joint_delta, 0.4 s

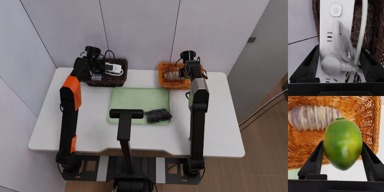R joints 5 127 -126 54 -11 0, 506 -319 140, 55 -16 -82, -1 -98 18, 63. L joints -15 129 -132 50 -7 84, 516 180 164, 59 -26 -76, -77 8 -63, 66. Camera -305 -75 1090, 56 1 -83, 3 -100 0

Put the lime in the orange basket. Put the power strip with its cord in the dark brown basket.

R473568481477472485460 L527590448450508579459
